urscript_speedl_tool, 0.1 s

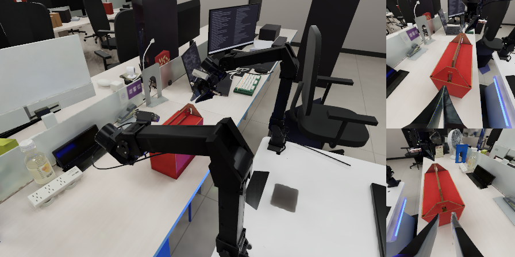R 9 471 854, -62 43 -65, -73 -1 69, 24. L -135 474 592, 21 42 88, 97 1 -23, 0. Camera 688, 0 59 81, 100 0 0

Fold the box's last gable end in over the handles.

speedl(in_tool([0.000, 0.000, 0.000, 0.00, 0.00, 0.00]), a=5) # right
rq_move(186) # right
speedl(in_tool([0.000, 0.000, 0.000, 0.00, 0.00, 0.00]), a=5) # left
rq_move(255) # left
